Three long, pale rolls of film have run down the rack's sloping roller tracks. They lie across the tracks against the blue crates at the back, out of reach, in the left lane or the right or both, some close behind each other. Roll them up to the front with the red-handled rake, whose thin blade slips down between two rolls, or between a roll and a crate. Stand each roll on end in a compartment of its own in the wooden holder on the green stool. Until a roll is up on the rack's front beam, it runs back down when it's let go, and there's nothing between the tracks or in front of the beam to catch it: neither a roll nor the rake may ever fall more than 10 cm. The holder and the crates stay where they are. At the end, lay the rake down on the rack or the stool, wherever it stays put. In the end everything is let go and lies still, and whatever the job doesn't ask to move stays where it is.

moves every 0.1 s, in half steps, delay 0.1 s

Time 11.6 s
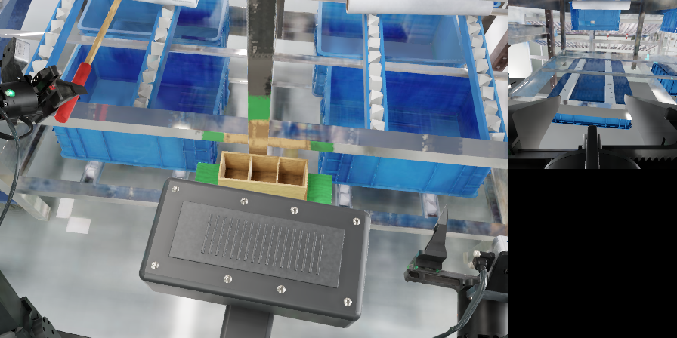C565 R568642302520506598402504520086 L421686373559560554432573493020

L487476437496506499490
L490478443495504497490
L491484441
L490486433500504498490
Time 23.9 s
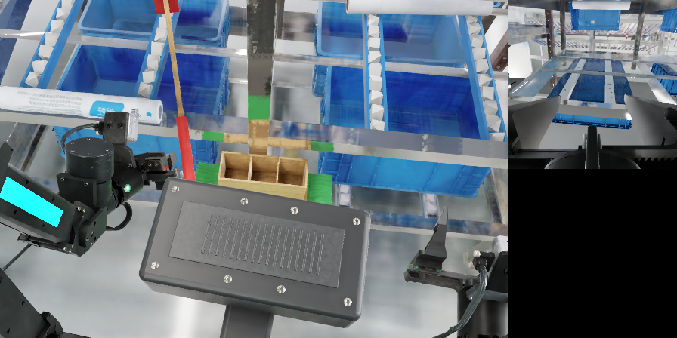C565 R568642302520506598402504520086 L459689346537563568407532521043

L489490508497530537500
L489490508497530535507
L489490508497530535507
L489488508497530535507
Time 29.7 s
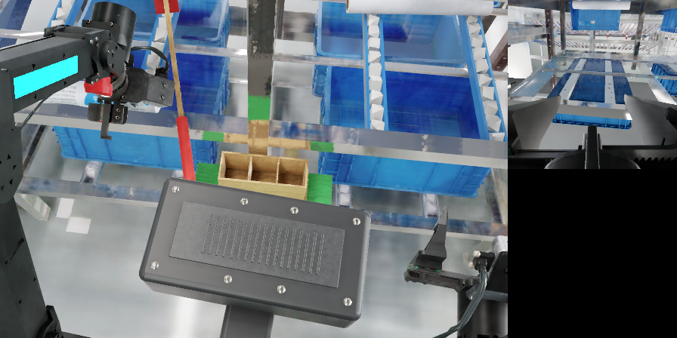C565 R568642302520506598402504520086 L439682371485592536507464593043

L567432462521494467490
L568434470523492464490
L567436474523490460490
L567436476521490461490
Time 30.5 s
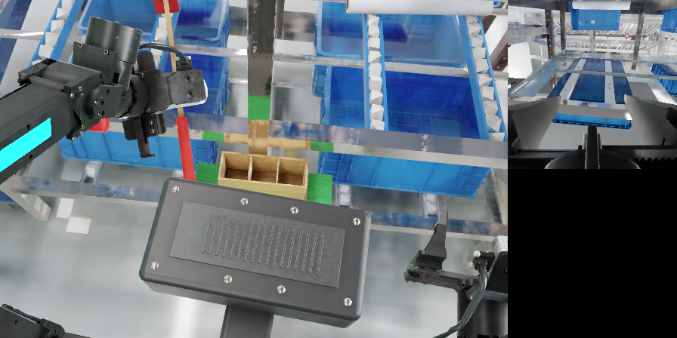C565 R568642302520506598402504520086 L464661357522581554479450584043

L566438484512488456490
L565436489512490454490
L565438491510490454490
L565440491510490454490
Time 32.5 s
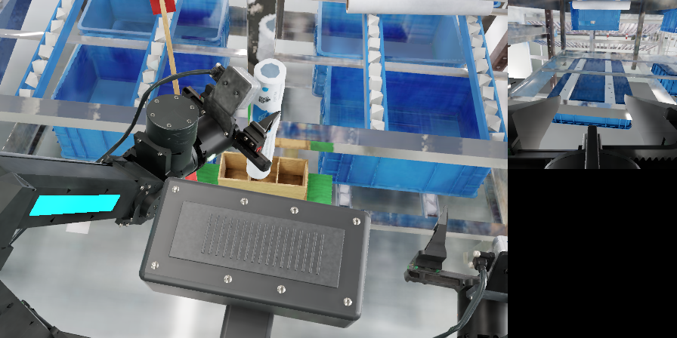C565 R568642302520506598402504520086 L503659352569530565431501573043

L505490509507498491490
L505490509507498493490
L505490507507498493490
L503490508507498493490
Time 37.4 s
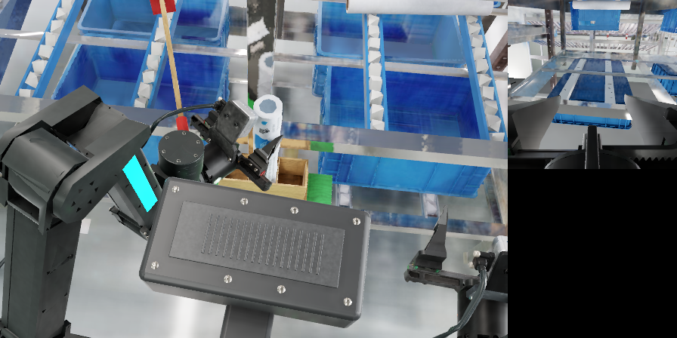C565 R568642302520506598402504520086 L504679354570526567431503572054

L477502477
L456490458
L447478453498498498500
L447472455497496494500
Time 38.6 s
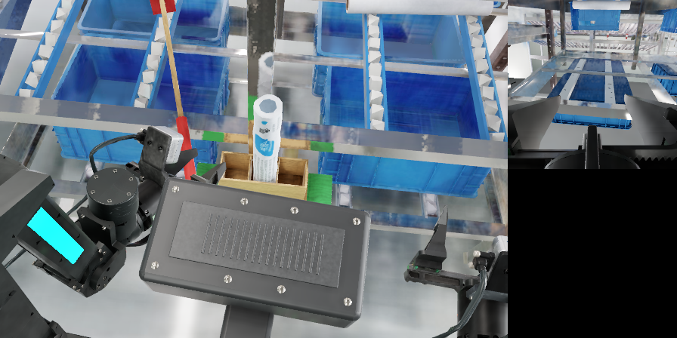C565 R568642302520506598402504520086 L479674336560534573420534550054

L463508493471474478500
L465508495471474478500
L467512497471474478500
L469516496471472480496
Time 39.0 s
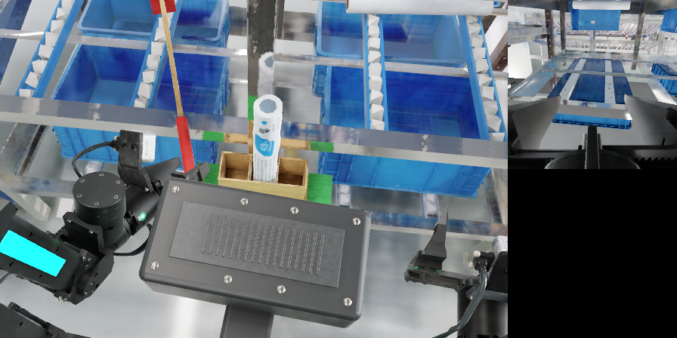C565 R568642302520506598402504520086 L473675335553540575420552529054

L469516498473472480500
L472520502473472480500
L475522506473472478500
L479532511473472478500
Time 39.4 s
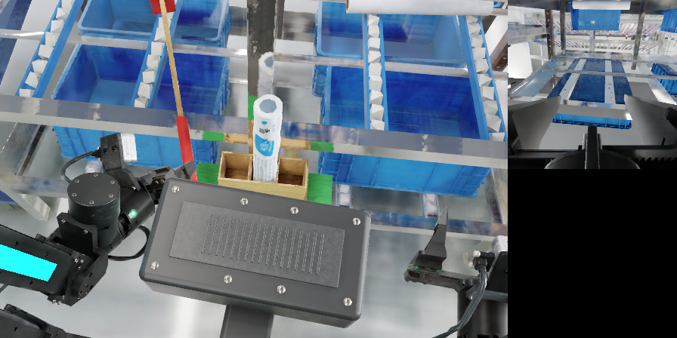C565 R568642302520506598402504520086 L468678335546547576424565506051

L482538515475474479500
L488524514484482486500
L496514515495488493500
L502514516499494496500
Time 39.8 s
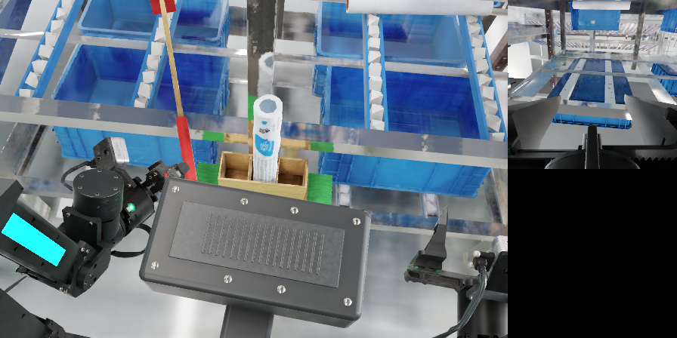C565 R568642302520506598402504520086 L466685337542552574430571489051

L502516514
L504510514
L504506512
L501506510502496498500
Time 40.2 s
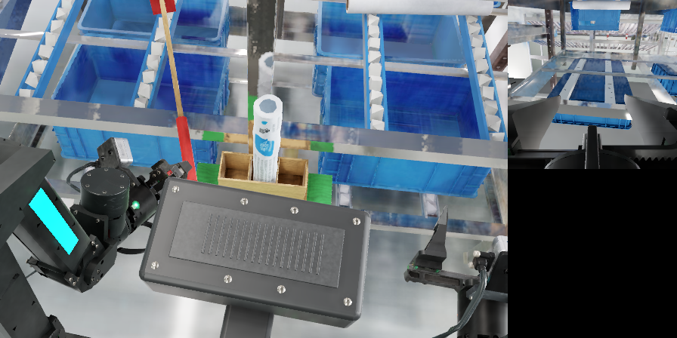C565 R568642302520506598402504520086 L467689338541553574431571487051

L501508510
L501510510
L501504508
L499498504
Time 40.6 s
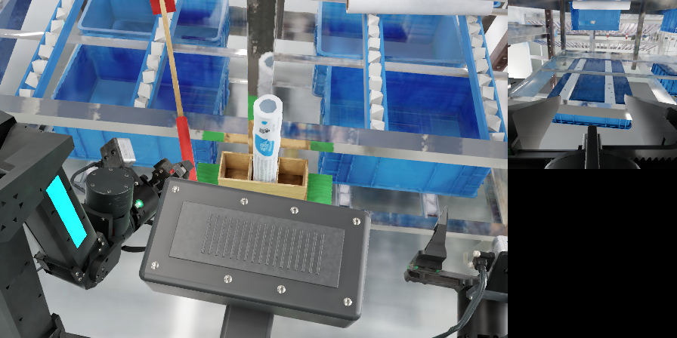C565 R568642302520506598402504520086 L467691340540553574431571486051

L498496502
hold
hold
hold
hold
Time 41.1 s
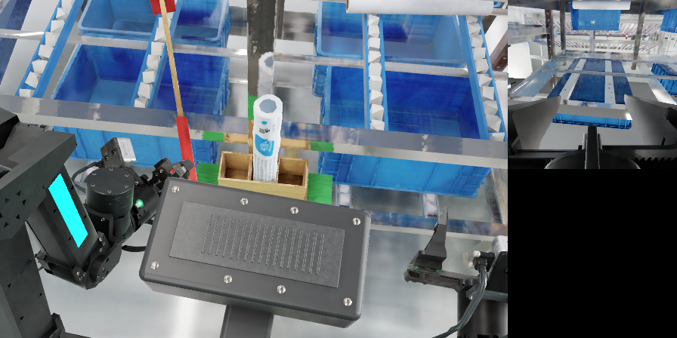C565 R568642302520506598402504520086 L467691340540553575431571486051

hold
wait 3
L503512504498500498500
L505526505497500496500
L507534507497500494500
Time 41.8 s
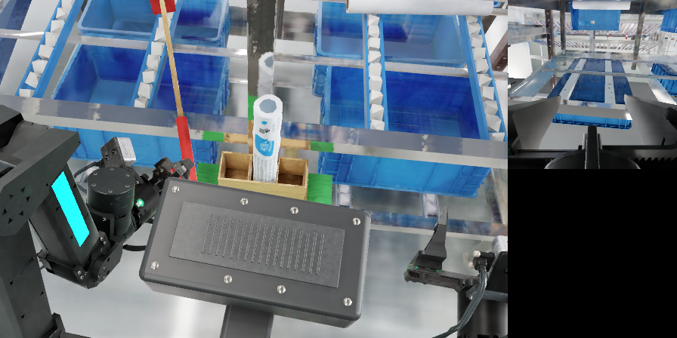C565 R568642302520506598402504520086 L467693340540553575432572485051

L509532509499502492500
L515530518501502494500
L518530528
L518524530
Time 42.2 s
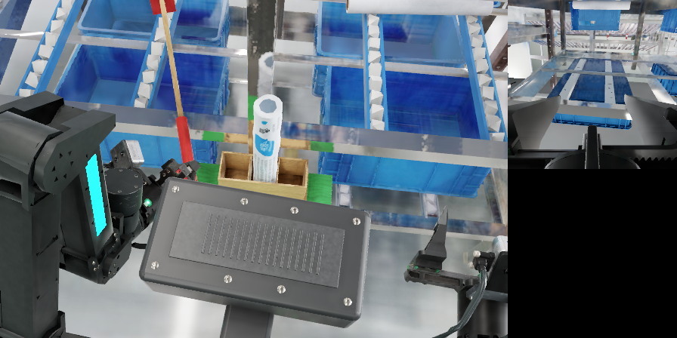C565 R568642302520506598402504520086 L470700345542552575434574486051

L516522526
L508516513498500500460
L500510500496500501460
L497506496496500501463
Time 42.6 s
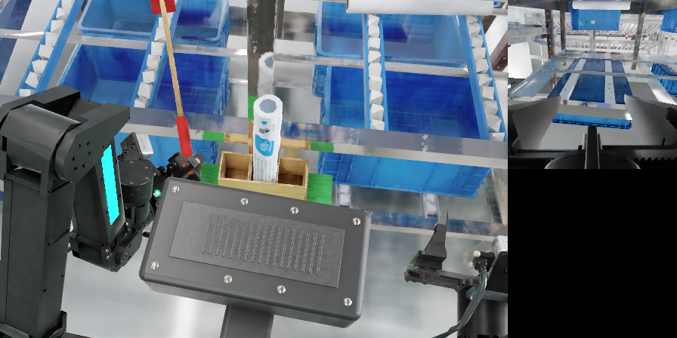C565 R568642302520506598402504520086 L472702348542551575435574486020

L499506496498500500480
L499506496498500500480
L499506496498500500480
L499480496
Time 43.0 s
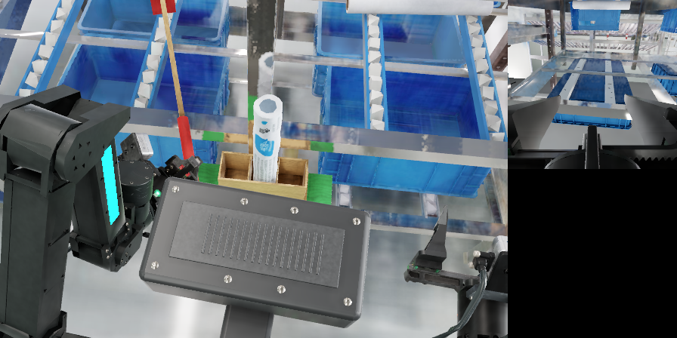C565 R568642302520506598402504520086 L472701348542551575435574486020

L499456496
L485434506498504500490
L470428516498506502490
L453442525499510504490
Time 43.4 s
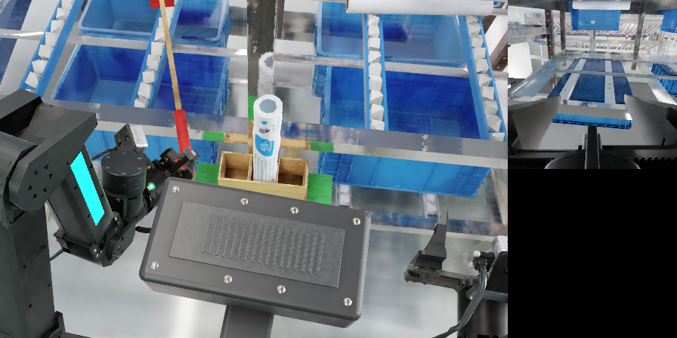C565 R568642302520506598402504520086 L469690349543551574435575486020

L449462524495514505490
L451472523495516505490
L451474525496518503490
L446476530498520502490
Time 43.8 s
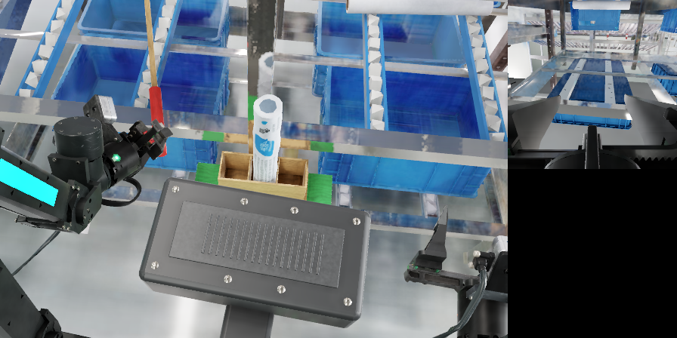C565 R568642302520506598402504520086 L456683355547555569433573487020

L442474533498520502490
L468482519500516502490
L468484519502516502490
L458484528500516500490
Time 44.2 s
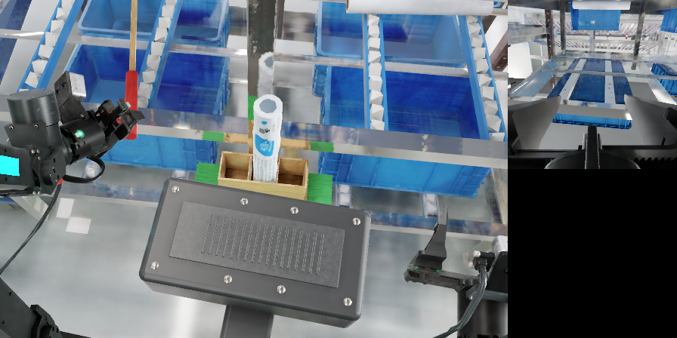C565 R568642302520506598402504520086 L449681359552557564432573490020

L441478539502516500490
L465486523502514500490
L469490523502516498490
L458488534502518498490
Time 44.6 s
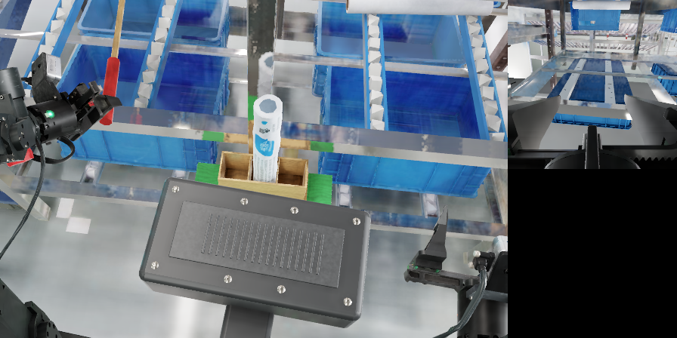C565 R568642302520506598402504520086 L438679367556558559432573493020

L443484542502518498490
L465490525502514500490
L475496526500514498490
L469496541501514496490
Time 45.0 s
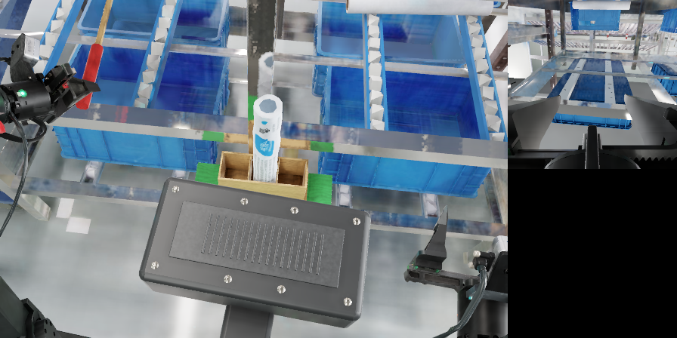C565 R568642302520506598402504520086 L430678372559559555432573495020

L464492548501514496490
L476494530501510496490
L494498525501510496490
L502500530501508496490
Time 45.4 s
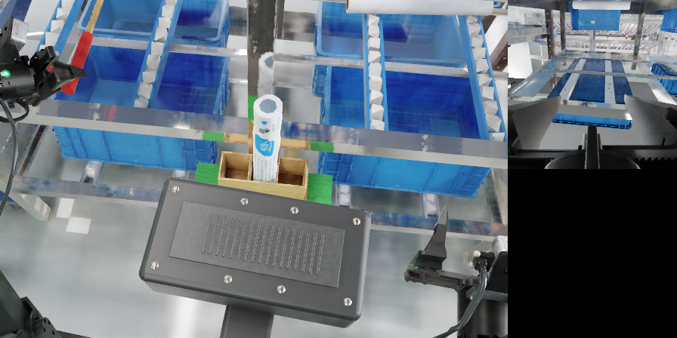C565 R568642302520506598402504520086 L423679379562559552432574497020

L505500532504506497490
L506500527504506497490
L503498524504504497490
L503498520
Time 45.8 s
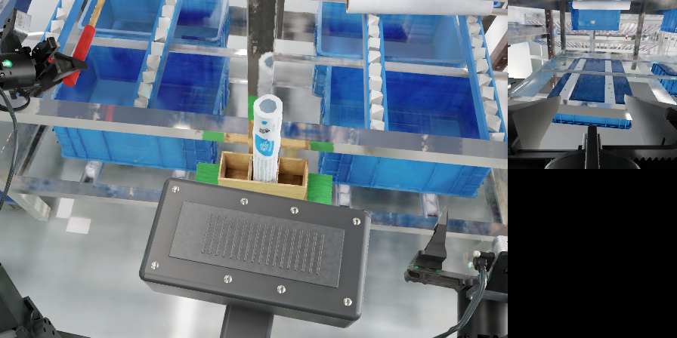C565 R568642302520506598402504520086 L423680384562559551432574498020

L503496518
L503498518502504498490
L503498518
L504498516
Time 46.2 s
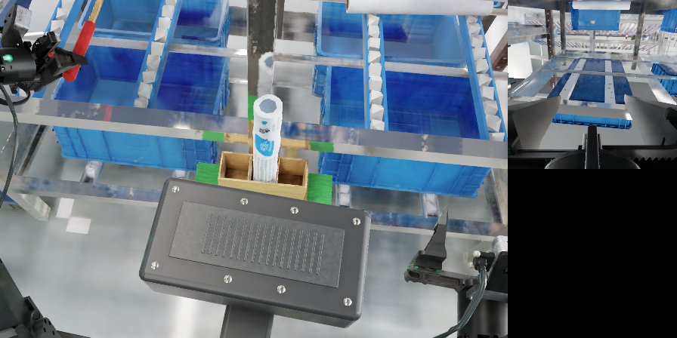C565 R568642302520506598402504520086 L422680387563559551432574498020

L505498509
L505496505
L505496503
L505494503
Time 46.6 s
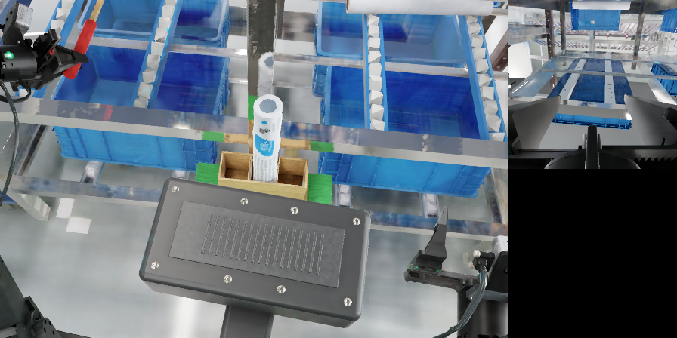C565 R568642302520506598402504520086 L422681388563559551432574498020

L505494505
L505496503
L504496501
hold
hold
